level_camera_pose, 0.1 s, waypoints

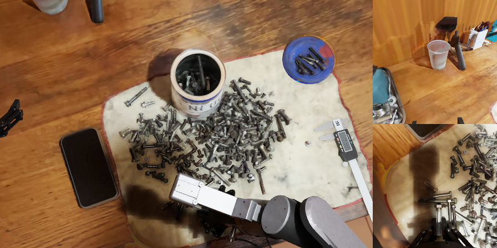R 32 1044 149, -46 87 19, 36 -1 93, 8. L -334 929 313, 11 58 81, 99 -1 -13, 70. Camera 1056, 0 96 29, 100 0 0
R508761287454587519536499593008 L417732328511558581599499487070

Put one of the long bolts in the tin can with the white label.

R508739299453588506510499600000
